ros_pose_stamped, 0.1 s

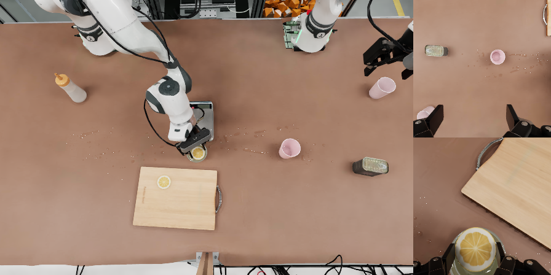R 579 -34 49, 38 22 -90, 52 -85 1, 57. L 521 443 537, 3 0 -100, -14 -99 0, 84. Camera 853 25 1063, -32 -2 -95, 0 100 -2
right_pose: {position: {x: 0.5791, y: -0.0338, z: 0.0494}, orientation: {x: -0.938, y: -0.264, z: -0.217, w: 0.057}}
right_gripper: {position: 0.0573}
left_pose: {position: {x: 0.5209, y: 0.4431, z: 0.5374}, orientation: {x: 0.998, y: -0.068, z: 0.014, w: 0.001}}
left_gripper: {position: 0.0843}

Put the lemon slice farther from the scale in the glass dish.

right_pose: {position: {x: 0.5764, y: -0.0355, z: 0.0429}, orientation: {x: -0.938, y: -0.265, z: -0.217, w: 0.057}}
right_gripper: {position: 0.0165}
